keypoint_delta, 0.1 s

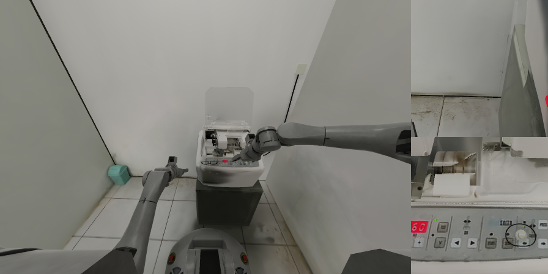R 241 508 570, 0 83 56, 100 0 -1, 119. L -190 647 623, 2 66 75, 100 -2 -1, 119. Base. Camera 1452, 0 51 86, 100 -1 0

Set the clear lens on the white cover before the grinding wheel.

R500500500505500500496500501 L500500500 B500500500
